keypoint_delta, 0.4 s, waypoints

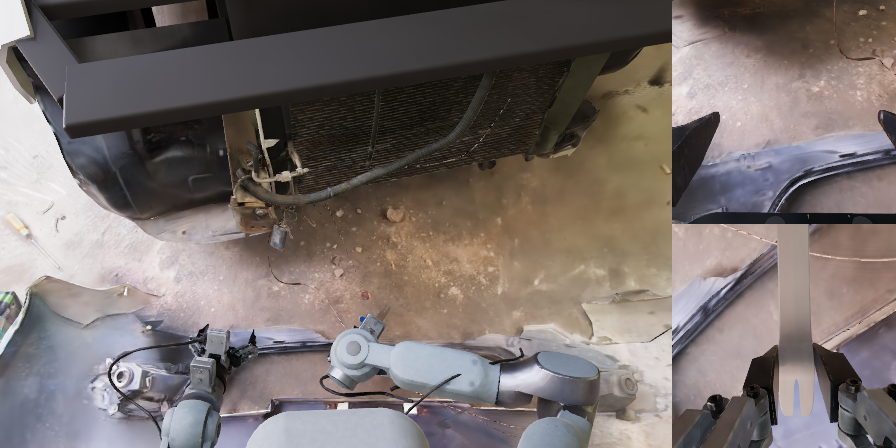R 24 1312 319, -5 99 16, 83 13 -54, 24. L -231 1242 392, 8 58 81, 99 3 -11, 101. Camera 1472, 0 88 47, 100 0 0

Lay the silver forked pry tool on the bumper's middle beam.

R456501424510505470457498483
